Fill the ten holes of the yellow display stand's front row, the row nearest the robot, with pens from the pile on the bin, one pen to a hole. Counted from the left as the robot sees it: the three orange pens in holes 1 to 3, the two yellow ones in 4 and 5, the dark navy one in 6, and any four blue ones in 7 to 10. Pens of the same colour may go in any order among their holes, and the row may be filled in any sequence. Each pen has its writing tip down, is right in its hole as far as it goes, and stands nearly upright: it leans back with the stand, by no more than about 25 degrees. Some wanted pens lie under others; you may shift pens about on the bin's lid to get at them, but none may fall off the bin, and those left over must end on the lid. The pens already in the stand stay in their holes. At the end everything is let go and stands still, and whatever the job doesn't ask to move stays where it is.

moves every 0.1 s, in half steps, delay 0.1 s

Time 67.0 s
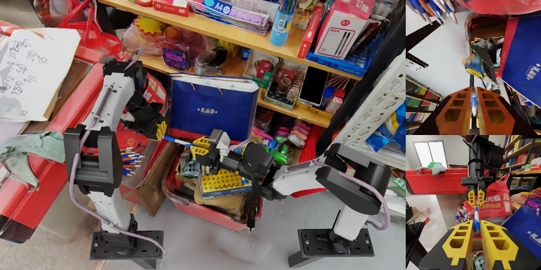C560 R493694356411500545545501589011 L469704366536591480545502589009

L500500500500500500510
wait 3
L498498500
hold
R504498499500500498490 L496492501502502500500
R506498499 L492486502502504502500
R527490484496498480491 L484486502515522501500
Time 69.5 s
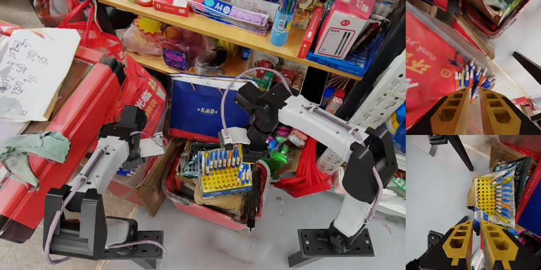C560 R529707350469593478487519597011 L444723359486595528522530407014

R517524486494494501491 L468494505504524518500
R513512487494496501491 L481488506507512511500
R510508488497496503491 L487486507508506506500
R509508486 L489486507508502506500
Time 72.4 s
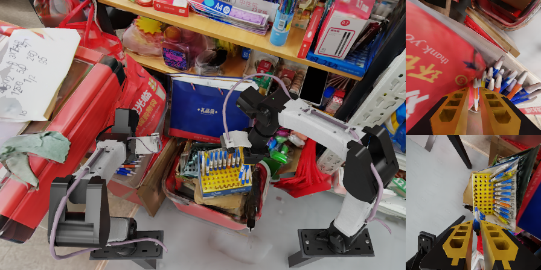C560 R531713351471593479485517597011 L439728371483589543511545411014

R490510508
R494502508
R495498505
R497498503
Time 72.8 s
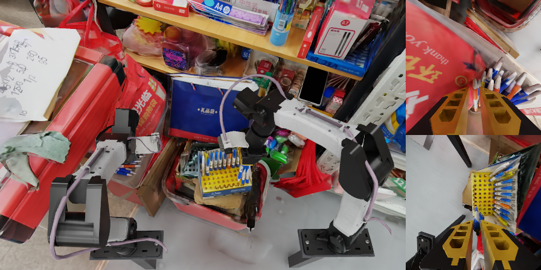C560 R530715352472594479486518597011 L439728371484589543512545411014

hold
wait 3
L502500502
R498500498500498502491 L507502505
L510504508502498500500
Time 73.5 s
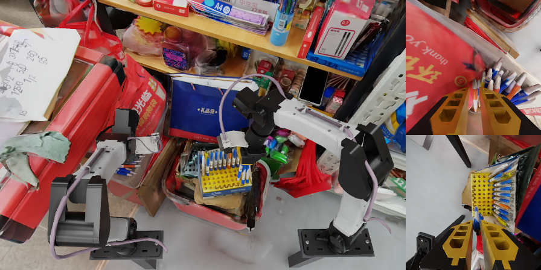C560 R529714352472594479486517597011 L439729371484589543512545411014

R500502498 L512502510
R501512496496498499491 L510502506
R501522496493500495491 L507504503
R501532496490500494491 L504506501498498502500
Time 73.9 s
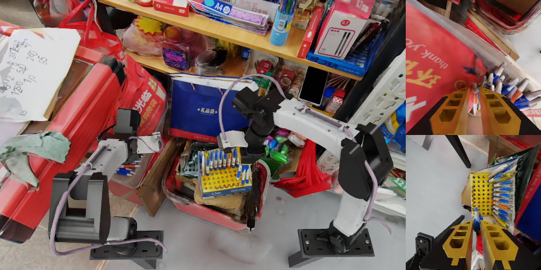C560 R529715353472594479486517597011 L440730372484589543514545412014

R503534495490500494491 L503510497495500503500
R501524496493498495491 L502508498
R501514496 L502504500
R501506496
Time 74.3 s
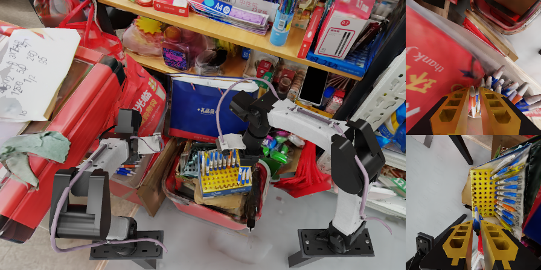C560 R529720352476594475486522597011 L440731371484590541514543411014

hold
hold
hold
hold
hold
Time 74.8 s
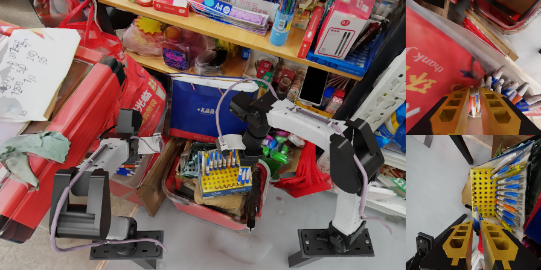C560 R529720352476594475486522596011 L440731371484590541514543411014

hold
hold
hold
R500504498498500500507 L500498500500500500492
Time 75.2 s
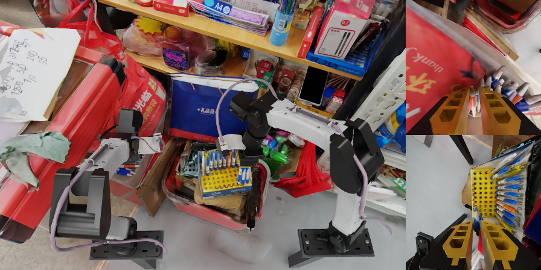C560 R529720352476594475486522596011 L440731371483589541513544411014

R499508496 L500498500500500500492
R497516497496500499500
R497526497494498499500
R497532495491498498500
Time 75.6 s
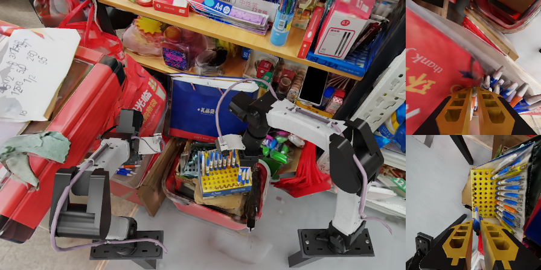C560 R529721352476594474486523596011 L440731371483590541513543411006

R497532495491498498500
R497526497492498500500 L500490502502500500505
R497520497494498501500 L501484504506500499500
R498512498 L500472508510500498500
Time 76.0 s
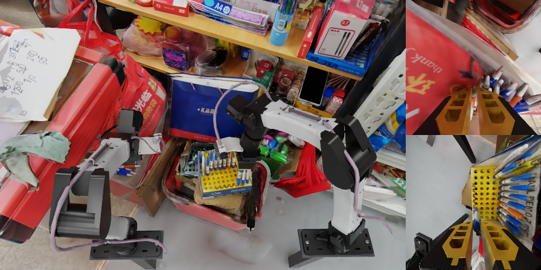C560 R529725352477593470485527595011 L440732371483590541513543411006

R498508498 L501458512516500498500
R500506498 L501454514518500498500
R500506498 L501456512518500498500
R500506498498502500514 L500470510512500497500
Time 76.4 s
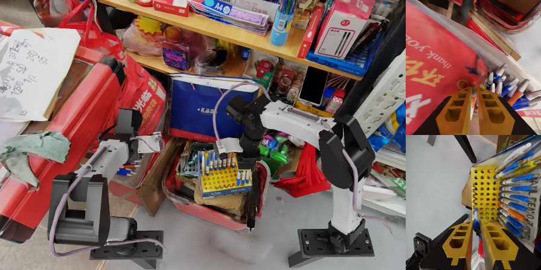C560 R528726352477593470484527595011 L441728372483588545513547413006

R500506498498502500514 L502478508510500498500
R502506498498502498508 L501484506506500499500
R503506497 L501484506506500499500
R503506497 L499484506506500499500
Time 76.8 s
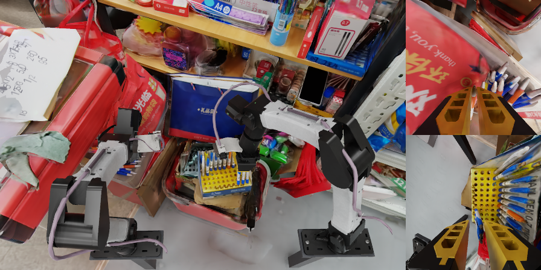C560 R528726352476592470484527595024 L441727372483587546513549414006

R504504499 L501484506506500499500
R504502499 L501484506506500499500
L501488506
L501492504
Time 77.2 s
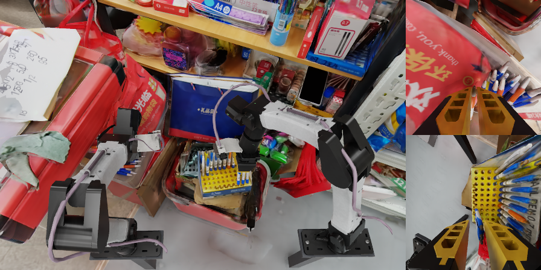C560 R528727351477592469484527595024 L441726373484586548513550414006

L501496504
L501496504
L501496504
L501496504
L501496504
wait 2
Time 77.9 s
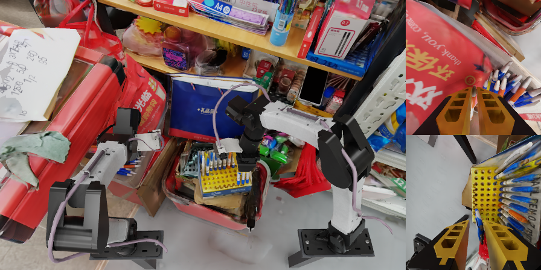C560 R528727351477592469484528595024 L441725373484586549513551415006

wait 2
R500490502502500502500
R498480502505500505500
R497464505510500508500 L506496499
R495450507513500511500 L510494498
R488440509518506518500 L520486498
R481438508524512523500 L530478497
R470434505529524537500 L536470496501490496500
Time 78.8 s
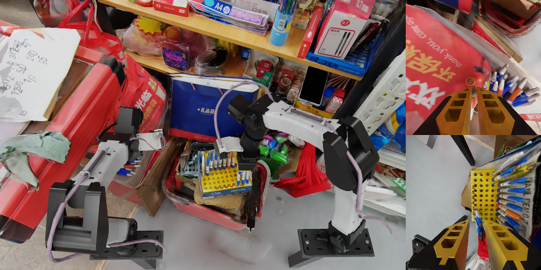C560 R527724352473593474485522596024 L443724373485586548513550414006

R460430497530534544500 L536466496500480490500
R452422488529542555500 L540464495495452470500
R447418481524546562500 L544462496491428453500
R450420480517546566500 L542470497484398436500
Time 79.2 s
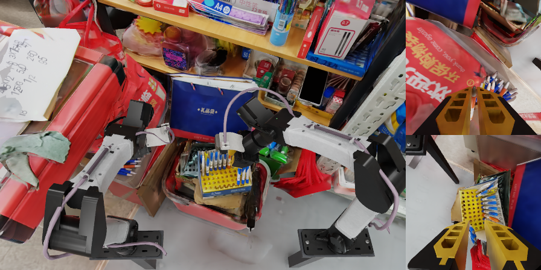C560 R521715355446584502498497600024 L450717371488589544526546415006

R454424480511546569500 L544484494473378424500
R457430481506542570500 L543490492464362422500
R462434484504542571500 L543492492461354425500
R462438488502538573500 L542490495454348432500
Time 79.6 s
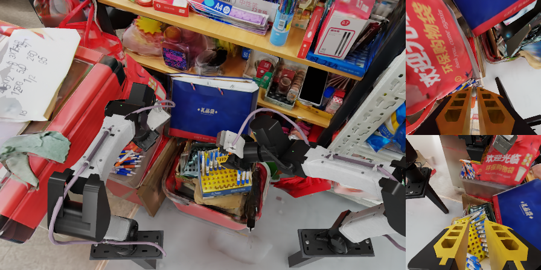C560 R511703353419552526522486596024 L457711370498596527580518442006

R466440493500536574500 L543490492445346439500
R473452498496528564500 L543490492437344449500
R479476505491524551500 L543490492430344454500
R487494507491518533500 L544490494427350465500
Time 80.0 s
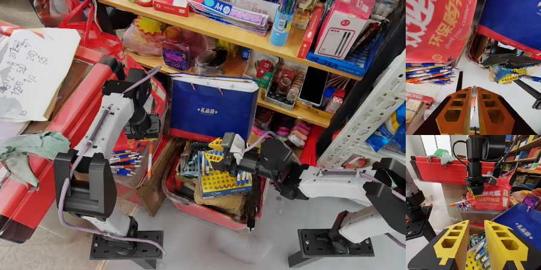C560 R504691351409511539539492592024 L462707367515599504598485513006

R494494508492514520500 L542490495422354474500
R499494506494510510500 L536494496431380483500
R501490504497506507500 L528498498440402489500
R500488502499504504500 L516504498457434493500
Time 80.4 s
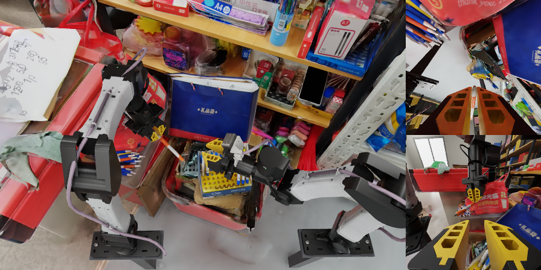C560 R502692352410503544544500590024 L468703366531594486565490575006

R500490502 L508510500470458496500
R500490500 L504512499481478498500
R500490500 L500514500486488501500
R500490500 L498516498488494501500
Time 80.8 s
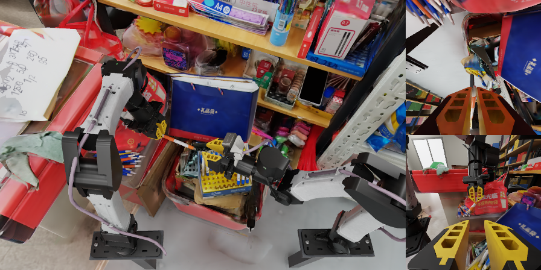C560 R502692352411503545545501589024 L470702366536592483548497588006

R500490500 L498518498490496500500
R500490500 L498516498492498500500
R500490500 L497510497
R500490500 L499506496
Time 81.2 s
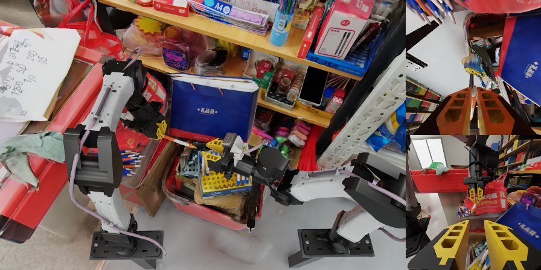C560 R502692352411503545545501589024 L470703366537591480546501589006

R500492500 L499504496
R500492500 L499504496
R500492500 L499504496
R500494500 L499504496
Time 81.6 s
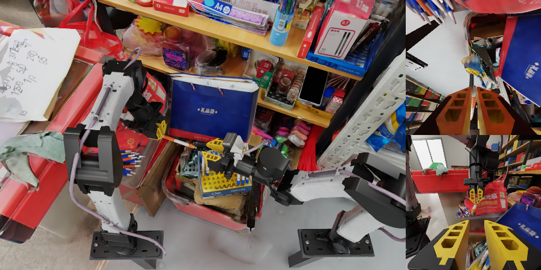C560 R502692352411503545545501589024 L470704366537591480546501589006

R500494500 L499504496
R500494500 L499502496
R500496500
hold
hold
